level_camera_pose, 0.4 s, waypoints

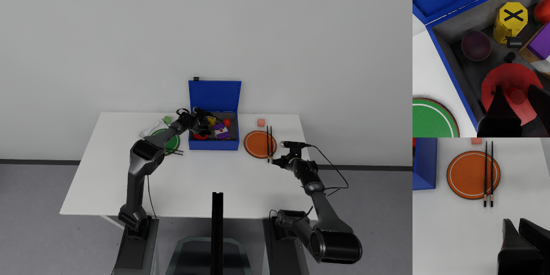R 338 837 436, 5 82 57, 100 0 -8, 14. L -32 903 642, 22 90 38, 87 0 -50, 40. Camera 988, -1 83 55, 100 1 0
R584709359505582557600500492014 L492726411522590538587500450040

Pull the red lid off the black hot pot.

R584709359505582557600500492030 L492726411522590538587500450000
